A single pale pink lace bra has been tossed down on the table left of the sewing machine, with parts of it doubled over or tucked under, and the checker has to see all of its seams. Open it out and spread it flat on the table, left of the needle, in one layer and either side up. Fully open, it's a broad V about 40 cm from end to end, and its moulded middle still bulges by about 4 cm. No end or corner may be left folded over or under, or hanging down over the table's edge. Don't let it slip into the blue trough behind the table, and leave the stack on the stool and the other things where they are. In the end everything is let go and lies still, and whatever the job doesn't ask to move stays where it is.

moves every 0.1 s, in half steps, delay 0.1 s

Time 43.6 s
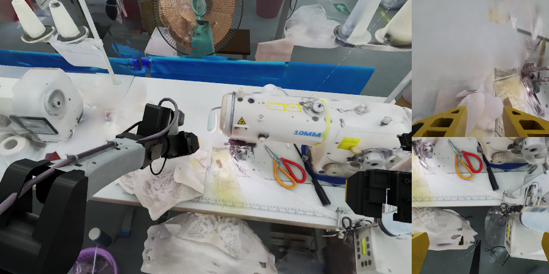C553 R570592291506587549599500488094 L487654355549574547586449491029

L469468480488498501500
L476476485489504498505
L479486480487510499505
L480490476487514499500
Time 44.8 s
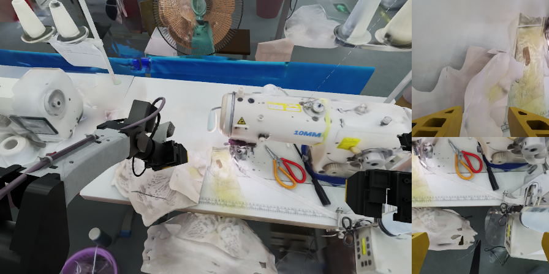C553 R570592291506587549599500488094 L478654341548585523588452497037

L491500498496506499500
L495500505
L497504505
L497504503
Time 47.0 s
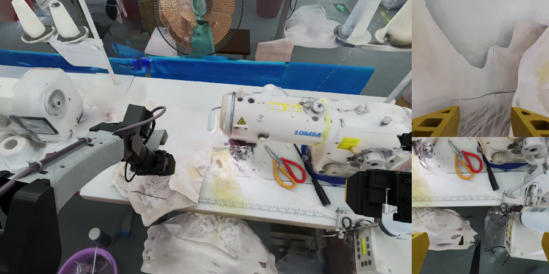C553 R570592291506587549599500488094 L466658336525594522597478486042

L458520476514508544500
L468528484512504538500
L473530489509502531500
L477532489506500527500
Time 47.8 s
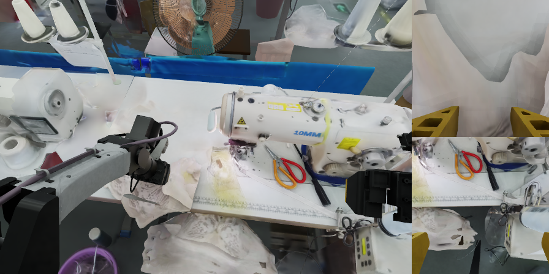C553 R570592291506587549599500488094 L460662337504595530597503478042

L461518549500514508500
L462516551499518506500
L465516548499520506500
L469516547499520506500
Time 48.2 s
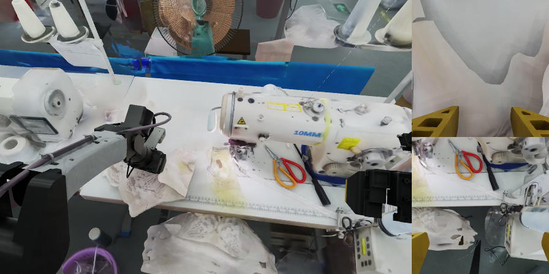C553 R570592291506587549599500488094 L455662347505595532596504472042

L477516527499514506500
L481516525499514504500
L481516525497512505500
L478516529497512505500
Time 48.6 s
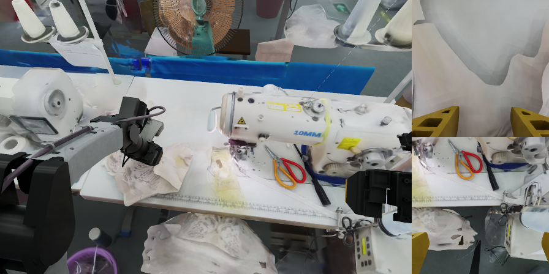C553 R570592291506587549599500488094 L452662354507594533593505464042

L483516516497508505500
L484516512497508505500
L486516509497506505500
L484516512499506504500
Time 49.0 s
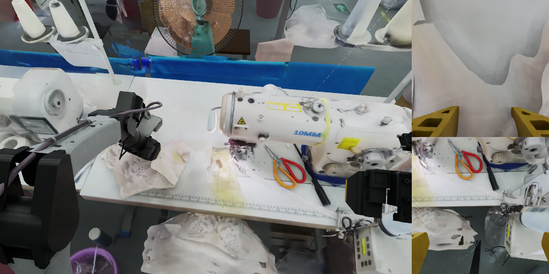C553 R570592291506587549599500488094 L451662358509594533592506460042

L484516512497504505500
L486516511497504505500
L486516511497504505500
L487516507
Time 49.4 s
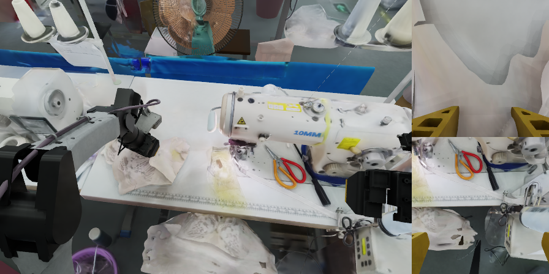C553 R570592291506587549599500488094 L450662361509594533590506457042

L488516503
L489516498
L491516496
L491516496
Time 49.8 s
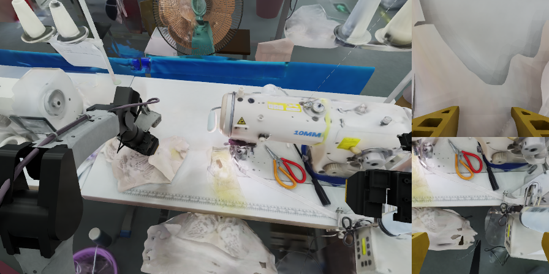C553 R570592291506587549599500488094 L449662362510594533590506456042

L491516496
L491516496
L493514495
L495514495
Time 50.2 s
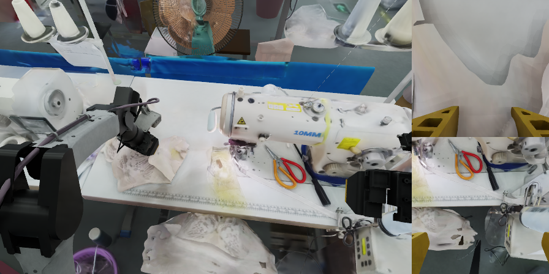C553 R570592291506587549599500488094 L449663362510594533590506456042

L495512495
L495512495
L495512495
L495512495
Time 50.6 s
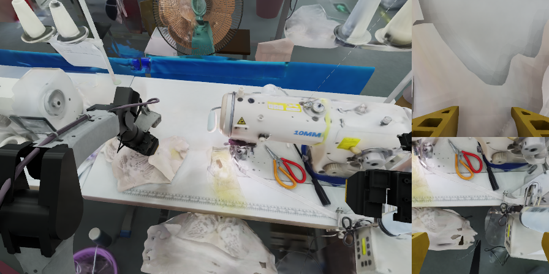C553 R570592291506587549599500488094 L449663362510594533590506456042

L495510495
L495510495
L495510495
L495510495
L495510495
L495510495
L495510495
L495510495
L495510495
L497510495
L495510495
L495510495
L495510495
L497510495
L497510495
L497510495
L497510495
L497510495
L497510495
L497510495
L497510495
L497510495
L497510495
L497510495
L497510495
L497510495
L497510495
L497510495
L497510495
L497510495
L497510495
L497510495
L497510495
L497510495
L497510495
L497510495
L497510495
L497510495
L497510495
L497510495
L496510493
L497510495
L496510493
L496510493
L496510493
L497510495
L499510494
L497510495
L497510495
L498510492
L498510492
L498510492
L498510492
L498510492
L498510492
L498510492
L498510492
L498510492
L498510492
L498510492
L498510492
L498510492
L498510492
L498510492
L498510492
L498510492
L498510492
L498510492
L498510492
L498510492
L498510492
L498510492
L498510492
L498510492
L498510492
L498510492
L498510492
L498510492
L498510492
L498510492
L498510492
L498510492
R473512506504498499493 L498510492
R446524514508496500493 L498510492
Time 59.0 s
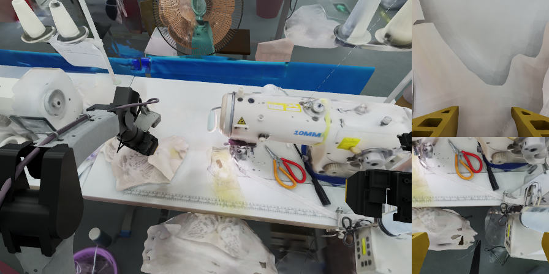C553 R569593292506587550599500489091 L449663362509594533590507456042

R427534512508496500500 L498510492
R451524500506502501500 L498510492
R455524501506506501492 L498510492
R448528507508506500493 L498510492
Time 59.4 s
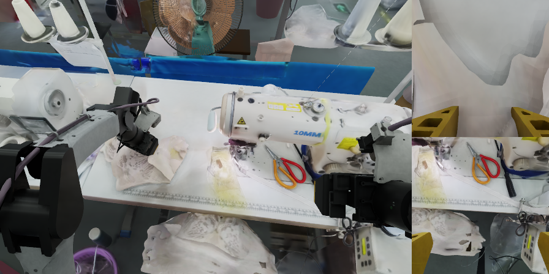C553 R558597294502584554600501495084 L449663362509594533590507456042

R432536508508502500500 L498510492
R458526503506506501500 L498510492
R460526504506508499492 L498510492
R453526508510506498492 L498510492
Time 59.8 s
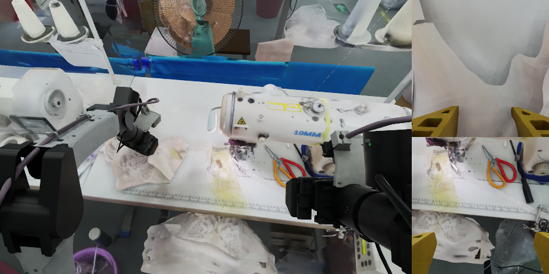C553 R547602297500582558600501499077 L449663362509594533590507456042

R437534509510504500500 L498510492
R462526504506508499500 L498510492
R462526506508508498493 L498510492
R453526512512506497493 L498510492
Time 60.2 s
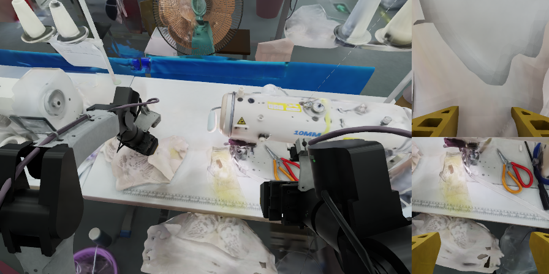C553 R536606299498579562600501502070 L448663363509594533590507456042

R439536511510504498500 L498510492
R462528506506506499500 L500510492
R463532510505508497492 L500510492
R454538516507506496492 L500510492
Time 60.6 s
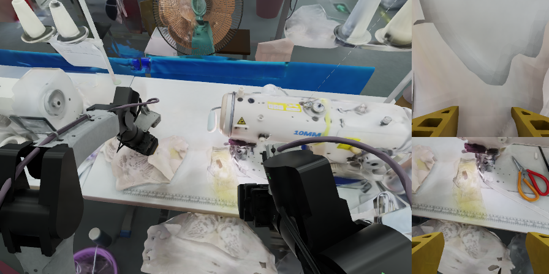C553 R526610301495574567600502505063 L448663363509594533590507456042

R438546517507504496500 L498510492
R463540510505506495500 L500510492
R463538510505506495493 L500510492
R454536516509504496493 L500510492
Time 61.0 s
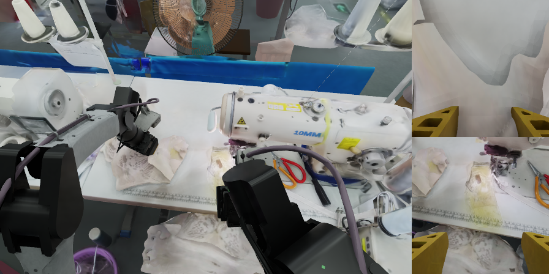C553 R516615303493572569600502508058 L448663363509594533590507456042

R438544517509502496500 L500510492
R461542510505504495500 L500510492
R463540510505504495492 L500510492
R454536516509504496492 L500510492
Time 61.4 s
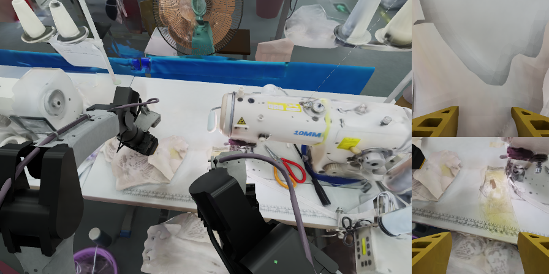C553 R505620306491567573599502510050 L448663363509594533590507456042

R438544517509502494500 L500510492
R461542510505504493500 L500510492
R464542512507504492493 L500510492
R455538518511504496493 L500510492
